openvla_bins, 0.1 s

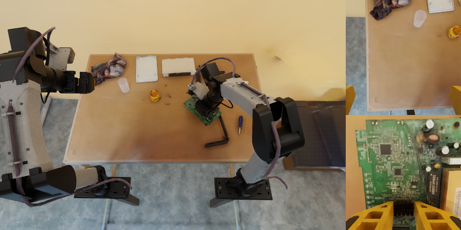R 127 -26 878, -19 32 93, 71 -60 36, 20. L -315 -97 652, 4 -2 100, 100 1 -4, 94. Camera 846, -2 -46 -89

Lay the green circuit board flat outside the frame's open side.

112 141 123 128 140 147 0 128 128 128 128 128 128 255
